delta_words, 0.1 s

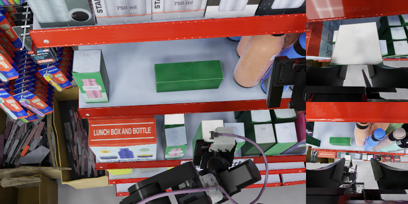R 277 589 287, -9 56 82, 99 1 11, 87. L 170 963 251, -3 45 89, 100 4 1, 60. Camera 884, 0 93 38, 100 0 0

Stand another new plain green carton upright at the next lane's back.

R right 0 L right 6 down 9 away 9 tipaway 1 ccw 1 tipright 2 close 38
